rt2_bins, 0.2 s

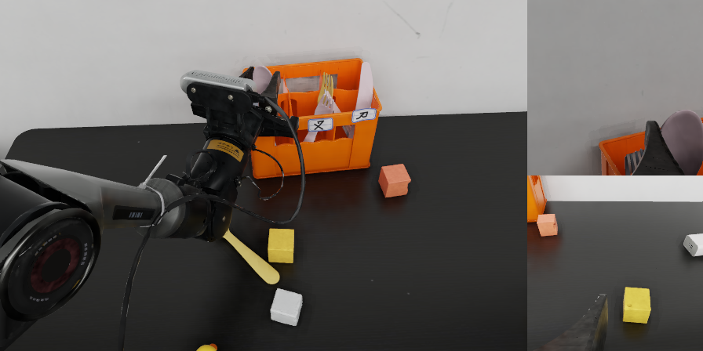R 170 -317 126, 92 -11 -38, -10 -99 5, 100. L 524 48 179, 93 -36 11, -36 -93 -2, 32. Camera 18 38 558, 66 2 -75, -1 -100 -4

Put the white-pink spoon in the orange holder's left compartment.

0 128 128 128 128 128 128 0 128 128 125 128 128 128 184
